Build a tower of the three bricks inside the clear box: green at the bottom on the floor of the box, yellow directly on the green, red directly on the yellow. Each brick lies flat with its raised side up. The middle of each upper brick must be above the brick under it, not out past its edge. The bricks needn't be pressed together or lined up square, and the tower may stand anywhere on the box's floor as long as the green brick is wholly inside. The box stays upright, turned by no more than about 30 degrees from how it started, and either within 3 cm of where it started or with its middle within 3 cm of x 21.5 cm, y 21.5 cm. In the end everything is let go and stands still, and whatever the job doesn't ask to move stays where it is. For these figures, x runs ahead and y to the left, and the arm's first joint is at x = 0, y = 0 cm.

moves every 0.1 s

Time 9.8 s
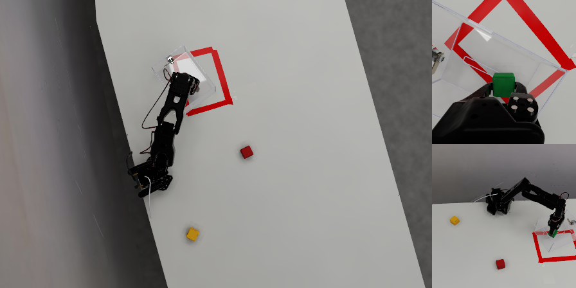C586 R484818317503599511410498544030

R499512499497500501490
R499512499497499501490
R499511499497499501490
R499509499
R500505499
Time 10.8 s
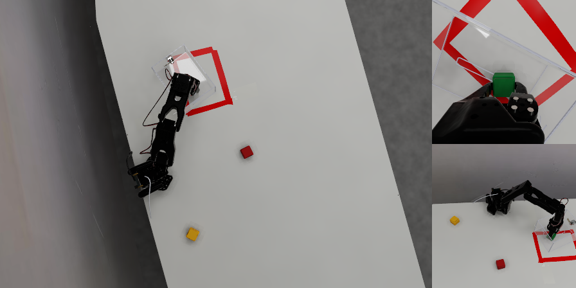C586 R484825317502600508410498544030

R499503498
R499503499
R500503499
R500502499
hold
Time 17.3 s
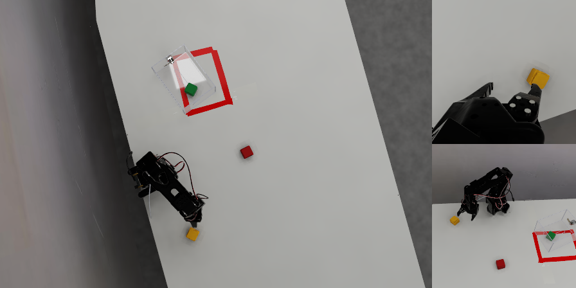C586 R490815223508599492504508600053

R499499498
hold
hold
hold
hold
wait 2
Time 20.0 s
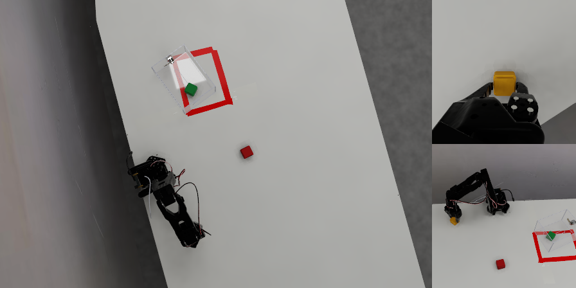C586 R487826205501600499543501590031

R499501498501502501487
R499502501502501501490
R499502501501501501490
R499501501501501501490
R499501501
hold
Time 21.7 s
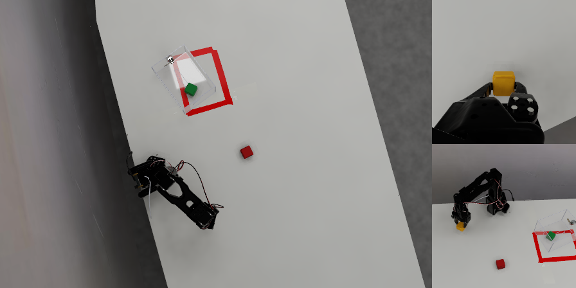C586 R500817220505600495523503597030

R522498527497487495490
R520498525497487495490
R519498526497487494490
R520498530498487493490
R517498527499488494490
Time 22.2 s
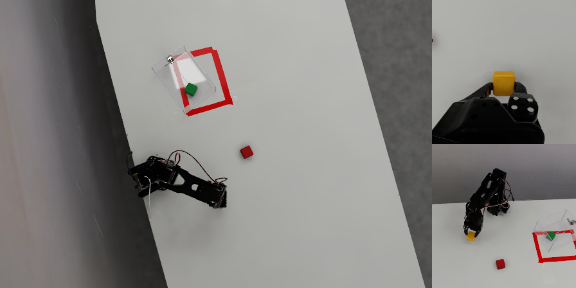C586 R509817234514599495502505600030

R515498527499487495490
R516499532500487494490
R514499530500488495490
R513498530501488495490
R514498533501488494490
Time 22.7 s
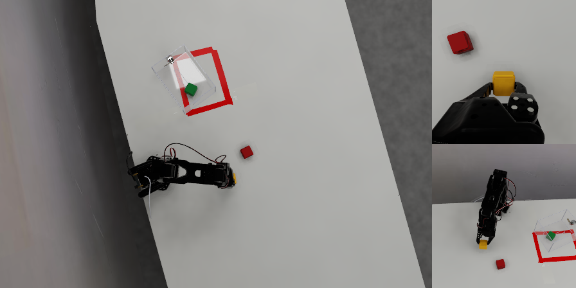C586 R515817247521598498484505599030

R514497534502487493490
R511499535502487494490
R510498537503488494490
R508498538503488495490
R505498523502492497490
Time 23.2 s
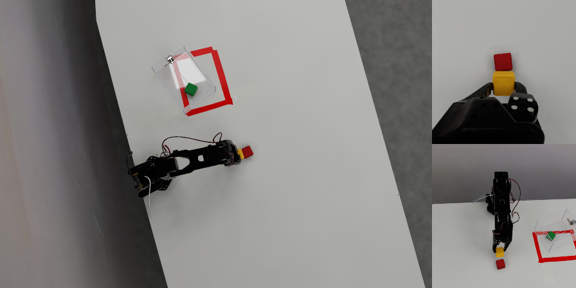C586 R520817266529595508464503593030

R502497523502493497490
R502496533503490496490
R501496539504488496490
R501497524503493497490
R497493522503493497490
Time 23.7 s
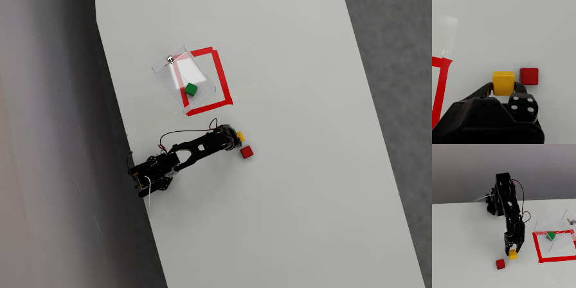C586 R520815279530594515452501588030

R493488531503490497490
R491487535504489498490
R485478537505488498490
R478470540506486497490
R484476530505490497490
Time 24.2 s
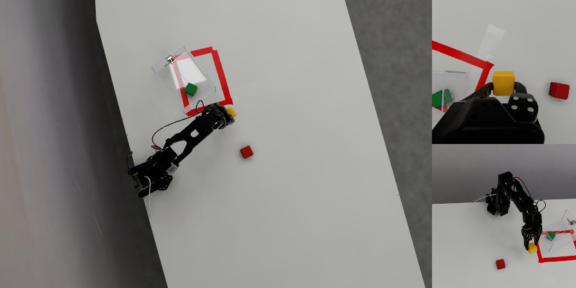C586 R512807296528592527437497578030

R491486516503494498490
R494492510502496499490
R495493509502497499490
R495493508502497499490
R495494508502497499490
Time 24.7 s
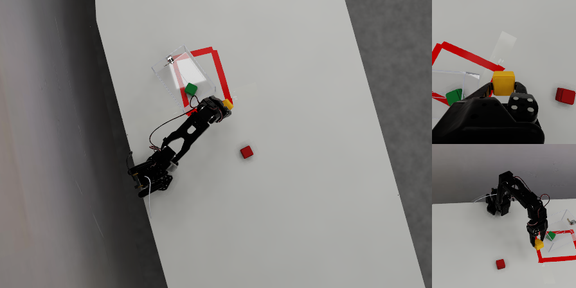C586 R510803300528591531434495575030

R494494508502496499490
R494494507501497499490
R496495506
R498497504
R498498503
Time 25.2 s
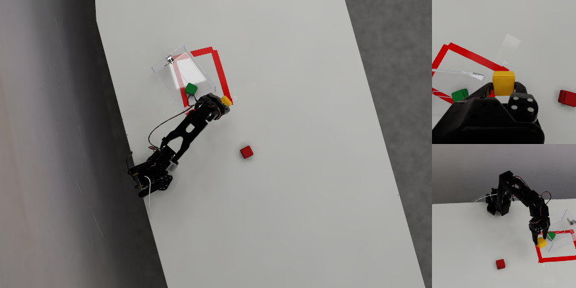C586 R509802301528590532432495573030

R498499502
R498499502
R498499502
R499499501
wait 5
R491500506498496502490
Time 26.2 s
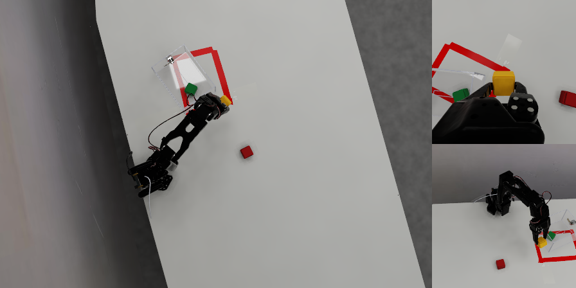C586 R508801302527591533431495572030

R482500512496492504490
R475501516495489505490
R472501518494488505490
R480501513496492503490
R480501512495492503490
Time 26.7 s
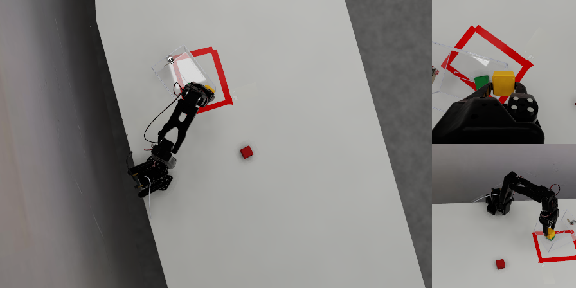C586 R496801310515595529419495558030

R473501515492489505490
R479501513495491503490
R483510510493493503490
R480519509488493505490
R486514506492495503490
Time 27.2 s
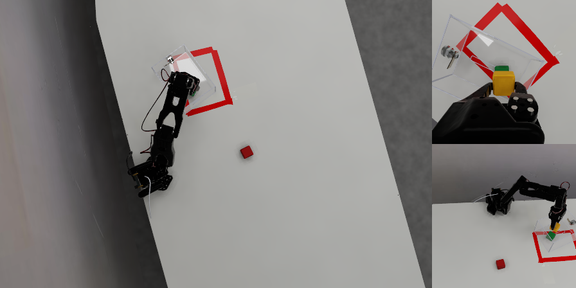C586 R485805315504599515411497545030

R496514502494499502490
R500520500492500502490
R499521499491500502490
R499515499494500502490
R499512500496500501490
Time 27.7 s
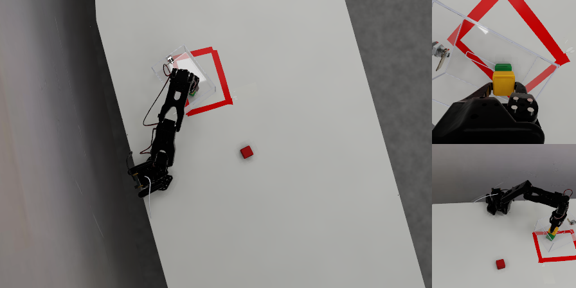C586 R484813316501600504410499544030

R500511501
R500509501
R500508501499500500490
R499509500498500500506
R499509500
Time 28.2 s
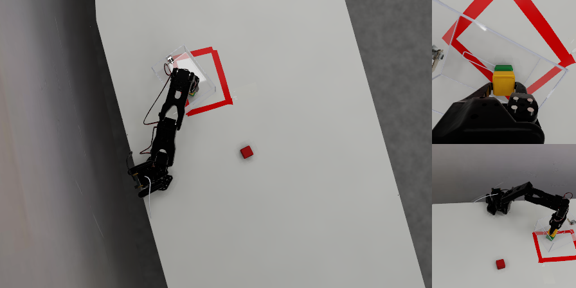C586 R484817316501600502410500544030

R500508501
R500506500
R500504499
R500503500
hold
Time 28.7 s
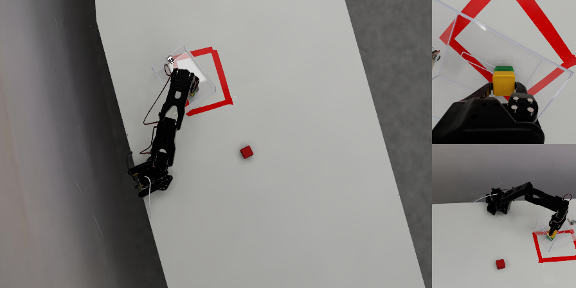C586 R484819316500600501410500544030

hold
hold
hold
hold
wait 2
R500500500500500500514
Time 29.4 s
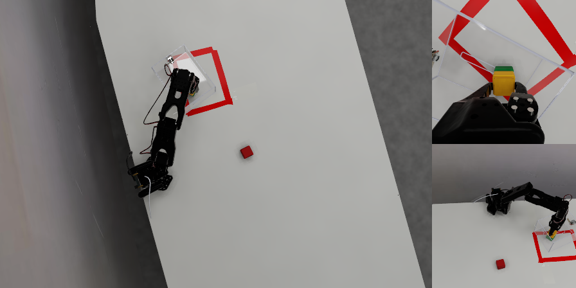C586 R483819316500600501410500544032

hold
hold
R500500500500500500494
R500500500500500500492
R500500500500500500494
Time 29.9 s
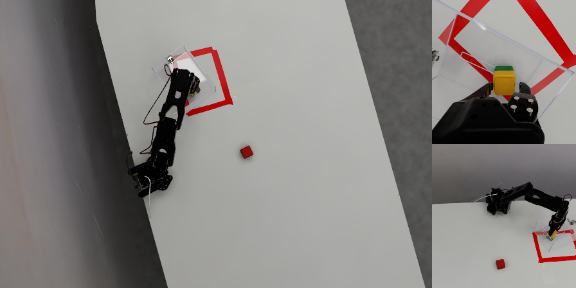C586 R483819316500600501410500544036

hold
hold
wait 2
R499500500500499500506
R497501500499499500506
R497499500499499500506
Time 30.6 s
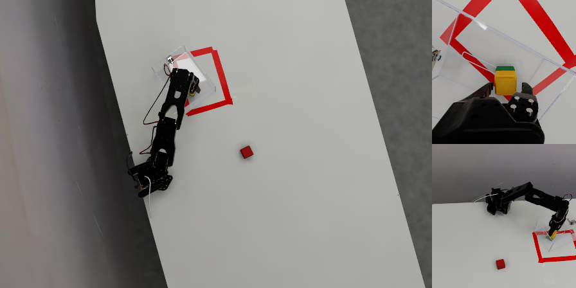C586 R483819316500600501410500543041

R497496501500498500500
R498483500503499499500
R499471500506500498500
R506459498512501497500
R512455495515501495500
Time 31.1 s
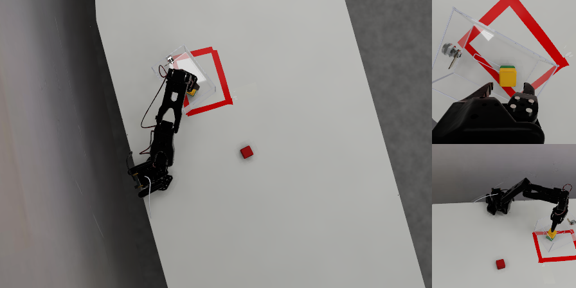C586 R483806317504599515410497543043

R522472489509503496500
R531492483501505497500
R533499481499506498500
R522498488500504498500
R521501486499504499506
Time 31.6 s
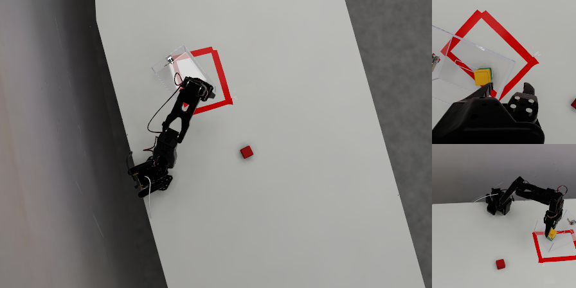C586 R496802310509598517413499550044

R526503481499505498506
R530504477499506498500
R519502484499503499500
R517505482498504500500
R521509477498505500500
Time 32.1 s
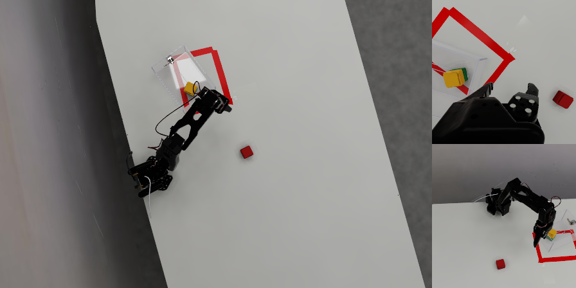C586 R507805301511598513418502557048

R524511473498505499500
R515506482499503499500
R513508481498504501506
R516511476498504500506
R516512475498505501500
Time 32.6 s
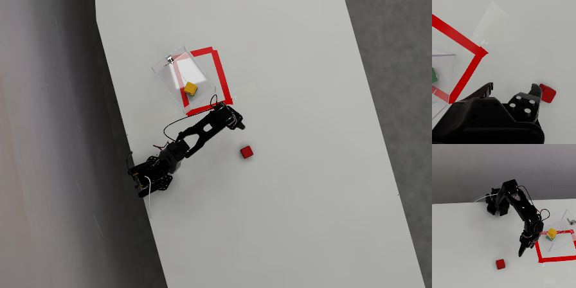C586 R516811291512599510422504563054

R512509481498503501500
R508506488
R506506488499502501500
R506506488499502501500
R505506488498502502500
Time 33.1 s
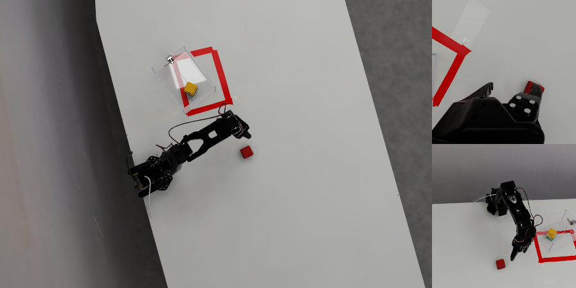C586 R521813285513599508425505566054

R504505490
R504504491
R505504492499501500500
R504504492
R504503492499501501500
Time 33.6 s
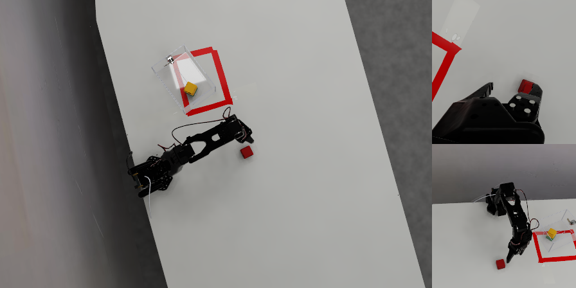C586 R523814282513599507426505567054

R503503494
R501502496
R500500497
R500500497
R500501497
R500500497
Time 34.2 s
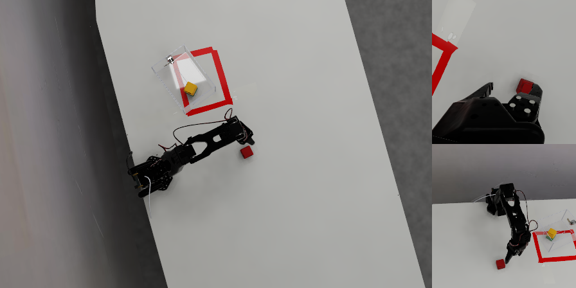C586 R523815281513599506426505567054

R500500498
hold
hold
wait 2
R501501494500506502500
R502502488499511504500
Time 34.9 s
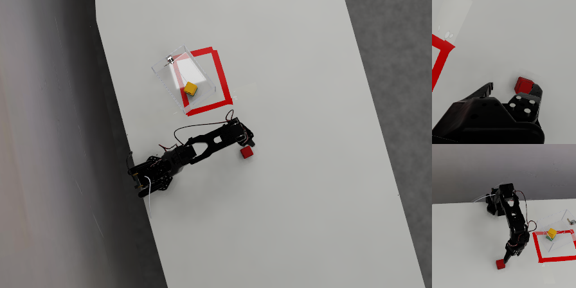C586 R523815280512599506427505568054

R505504483499515505500
R506506480499518506500
R506512481499517505500
R506515485499514503500
R504512491500509502500
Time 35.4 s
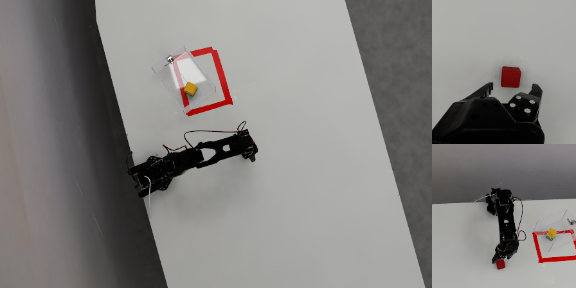C586 R526820270502600501448501586054

R502511497500505501500
R501512499
R500512499
R499510499
R499509500
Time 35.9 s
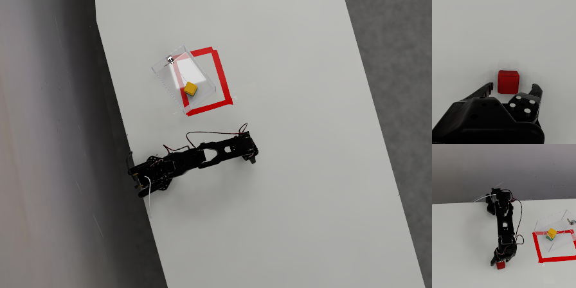C586 R527825270503600501451501587054

R500508500
R500505498500503501484
R501502496500503501484
R502500496500503500471
R502500496500503500479
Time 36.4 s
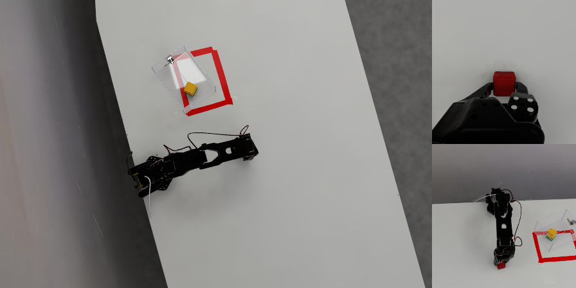C586 R527827268502600501453500588032

R501500498500502500488
R500501499500501500489
R500501500500501500489
R500500500500501500489
R499485505500499499490
R499471510501498498490
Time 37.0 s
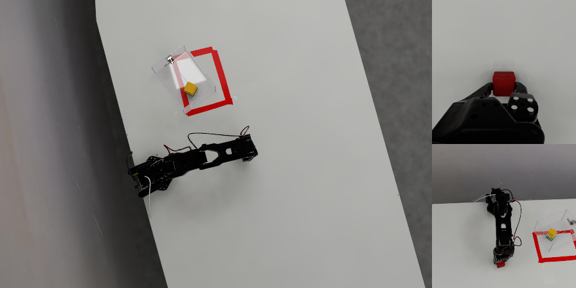C586 R526824268500600500454500589031

R496475522503496492490
R491486532504493489490
R487493534504492491490
R487488532505493491490
R485483530506493492490
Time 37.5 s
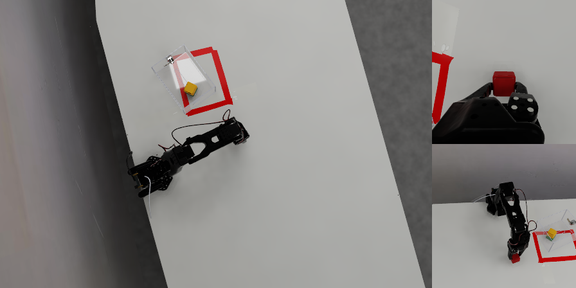C586 R521816282514599508444501583031

R485482529507493492490
R491489519505495495490
R485483523506494495490
R476473533509491493490
R475471534510490493490
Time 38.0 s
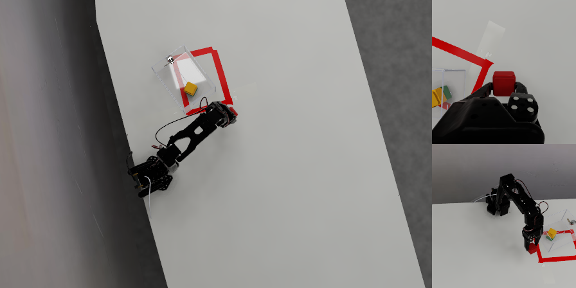C586 R514807295523595521435499576031

R479475527509493495490
R488485516506496497490
R496494506503498498490
R499498502
R499497502
R499498502
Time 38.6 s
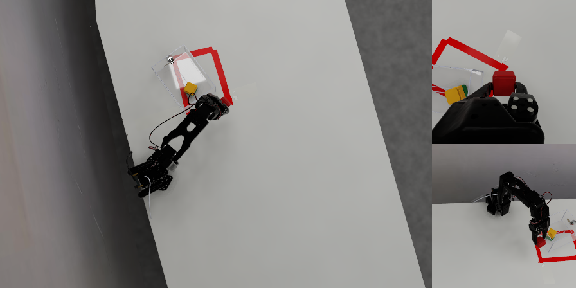C586 R508802301525592529431496572031

R499498502
R499498502
R499499501
hold
hold
